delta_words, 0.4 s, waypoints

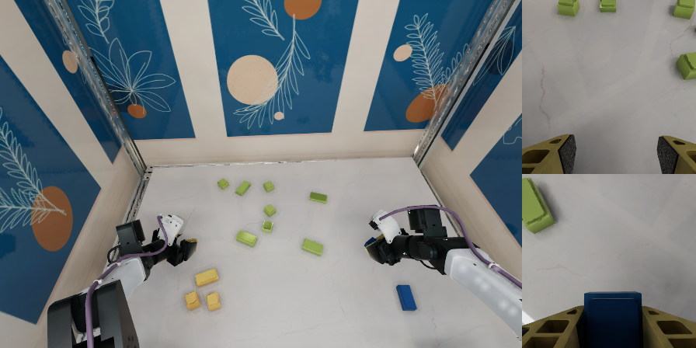R 308 722 375, -37 80 47, 80 1 60, 31. L -247 733 414, 46 56 69, 84 -2 -55, 54. Camera 814, -2 74 68, 100 3 0

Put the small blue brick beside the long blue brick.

R right 56 down 24 near 30 tipnear 1 cw 15 tipright 1 close 31 L open 1
